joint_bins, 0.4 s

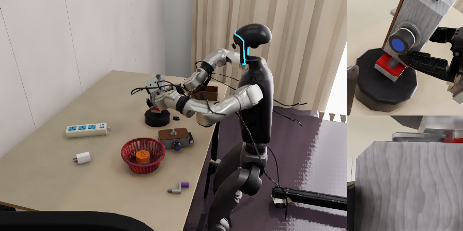R joints -100 -34 112 10 -53 10 41, 426 -17 109, 84 14 -53, -18 98 -3, 74. L joints -69 66 -46 18 -88 36 -36, 380 114 195, 51 -80 -31, -71 -60 37, 82. Camera -97 1120 756, 32 -80 -51, -93 -37 0

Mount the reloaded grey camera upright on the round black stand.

128 131 127 128 128 130 130 105 128 128 128 128 128 128 128 255
